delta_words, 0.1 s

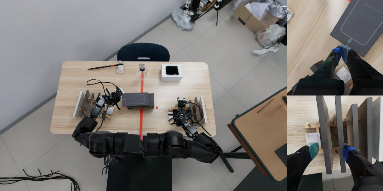R 241 1066 260, 23 86 45, 97 -22 -8, 43. L -175 1088 366, 39 83 41, 56 14 -82, 0. Camera 1210, -1 94 33, 100 1 0

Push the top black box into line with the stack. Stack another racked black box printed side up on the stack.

R right 1 up 7 near 6 cw 2 open 1 L left 2 up 4 away 5 tipnear 1 ccw 1 tipright 1
